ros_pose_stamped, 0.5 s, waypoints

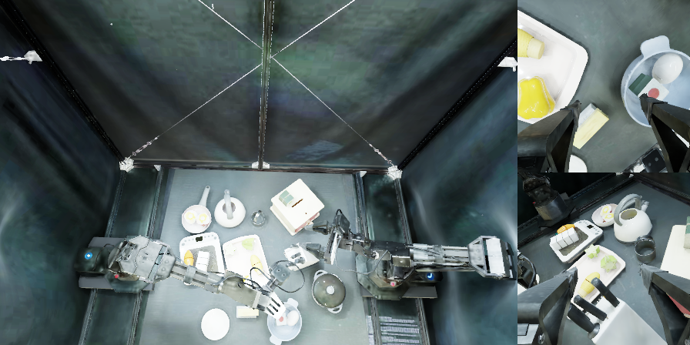R 71 -149 225, 26 92 -30, 87 -36 -33, 61. L -115 -35 106, 8 -25 -97, -63 -76 14, 61. Camera -196 14 1241, 44 0 -90, 2 -100 2
right_pose: {position: {x: 0.0714, y: -0.1494, z: 0.2250}, orientation: {x: -0.718, y: -0.365, z: -0.404, w: 0.433}}
right_gripper: {position: 0.0614}
left_pose: {position: {x: -0.1152, y: -0.0348, z: 0.1061}, orientation: {x: 0.935, y: -0.331, z: 0.078, w: 0.105}}
left_gripper: {position: 0.0607}

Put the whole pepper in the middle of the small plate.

right_pose: {position: {x: 0.0712, y: -0.1493, z: 0.2251}, orientation: {x: -0.718, y: -0.365, z: -0.404, w: 0.434}}
left_pose: {position: {x: -0.0644, y: 0.0439, z: 0.1059}, orientation: {x: 0.953, y: -0.302, z: 0.014, w: 0.016}}
left_gripper: {position: 0.0614}
